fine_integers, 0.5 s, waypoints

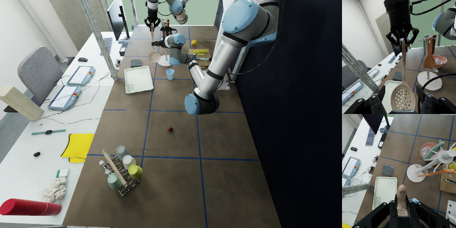R 581 -150 417, 17 -14 -98, -96 -27 -13, 25. L 529 10 374, 56 -68 -48, -83 -49 -28, 83. Camera 388 1139 999, 2 -58 -81, -100 -2 -1
58074,-15005,41717,24665,-18977,3488,2510,52870,992,37400,20410,-14034,14175,8344

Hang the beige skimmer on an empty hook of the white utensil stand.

58085,-14999,41726,24669,-18975,3491,23,52695,2382,38615,20420,-14039,14199,8365
